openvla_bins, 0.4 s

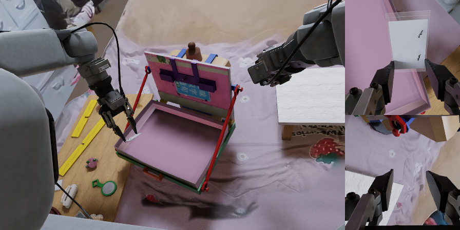R 243 -116 734, -4 2 100, -42 -91 1, 45. L -132 63 816, 41 85 32, -75 52 -42, 38. Camera 860, -22 -64 -74

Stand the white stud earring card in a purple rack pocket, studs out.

100 150 128 155 117 76 132 136 140 112 114 133 126 0
